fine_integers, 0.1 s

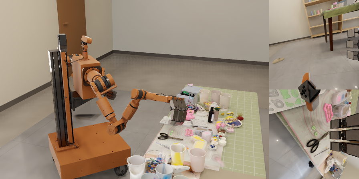R 318 -928 57, -12 -13 -98, 64 75 -18, 66, tips -132 -48 136, -167 -121 131, -145 -151 129, -120 -176 117. L 425 432 -219, 93 -2 -36, 10 -95 31, 121, tips -132 37 143, -216 178 107, -192 209 104, -162 233 93. Base. Camera -603 -2300 860, 40 85 -34, 90 -43 0
31767,-92839,5726,-10638,-28675,2503,6556,-13248,-4767,13585,-16670,-12092,13091,-14504,-15117,12911,-11980,-17597,11698,42515,43239,-21872,24090,3796,16424,12100,-13164,3742,14321,-21613,17763,10700,-19184,20911,10442,-16164,23308,9344,0,0,0

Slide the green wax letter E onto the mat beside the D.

34295,-91081,7863,-11640,-28349,1917,6295,-13248,-4767,13585,-16468,-11951,13154,-14284,-14944,12956,-11789,-17429,11710,42512,43224,-21848,24092,3798,16413,12100,-13143,3748,14323,-21586,17744,10727,-19156,20889,10472,-16149,23296,9361,0,0,0
